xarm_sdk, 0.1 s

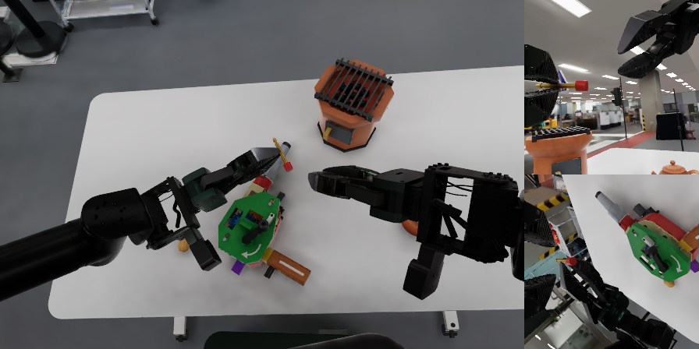R 424 -38 274, 47 73 -50, -43 68 59, 33. L 483 40 239, 46 -88 15, 16 -9 -98, 6. Camera 155 -3 854, 42 9 -90, 3 -100 -9
right.set_servo_cartesian([423.8, -38.1, 274.5, 130.4, 39.2, 175.6])
right.set_gripper_position(298)
left.set_servo_cartesian([482.7, 39.7, 238.6, -81.4, 5.6, -151.5])
left.set_gripper_position(55)

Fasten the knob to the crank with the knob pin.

right.set_servo_cartesian([426.0, -35.0, 269.1, 130.3, 39.5, 175.7])
right.set_gripper_position(292)
left.set_servo_cartesian([482.8, 39.8, 238.5, -81.4, 5.6, -151.5])
left.set_gripper_position(0)
